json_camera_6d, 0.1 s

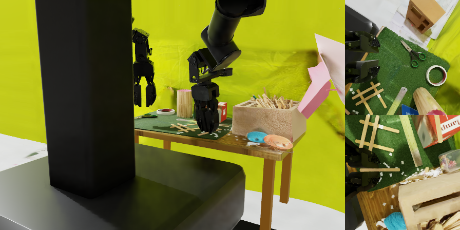R 125 49 1164, 11 94 32, 67 16 -73, 9. L -110 -45 1271, 0 94 34, 100 1 -3, 19. Camera 310, 0 -98 -21
{"right": {"position": [0.125, 0.049, 1.164], "rotation": [0.735, -0.292, 0.612, 0.669, 0.163, -0.725], "gripper": 0.009}, "left": {"position": [-0.110, -0.045, 1.271], "rotation": [0.030, -0.344, 0.938, 1.000, 0.014, -0.027], "gripper": 0.019}}

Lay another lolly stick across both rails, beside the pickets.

{"right": {"position": [0.124, 0.050, 1.162], "rotation": [0.735, -0.290, 0.613, 0.669, 0.162, -0.726], "gripper": 0.000}, "left": {"position": [-0.109, -0.045, 1.271], "rotation": [0.030, -0.343, 0.939, 1.000, 0.013, -0.027], "gripper": 0.019}}
